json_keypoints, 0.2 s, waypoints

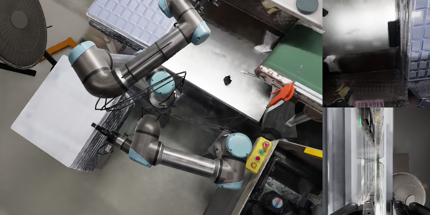R -370 442 -103, -14 98 -10, -4 9 99, 25. L 382 292 437, 49 1 -87, -1 100 1, 88. Camera -326 -33 1478, 18 15 -97, 64 -77 0
{"right": {"points": [-353.5, 324.1, -90.8, -369.5, 440.2, -125.3, -371.5, 444.5, -80.2]}, "left": {"points": [323.0, 290.5, 541.2, 381.5, 345.8, 437.2, 383.1, 238.2, 436.6]}}

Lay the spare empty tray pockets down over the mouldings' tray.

{"right": {"points": [-351.3, 306.2, -88.4, -368.0, 423.3, -110.7, -368.9, 425.3, -90.8]}}
